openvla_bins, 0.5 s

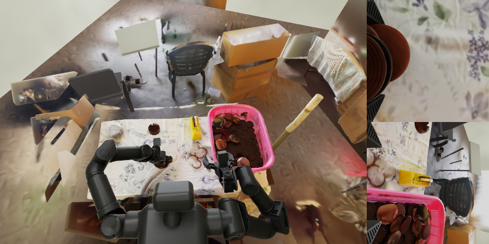R 180 185 1168, -14 -35 93, 98 -17 8, 108. L -154 287 1445, 0 45 89, 100 -4 1, 101. Camera 1348, -1 -57 -82

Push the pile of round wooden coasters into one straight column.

128 128 128 128 128 128 255 127 122 118 129 127 127 189
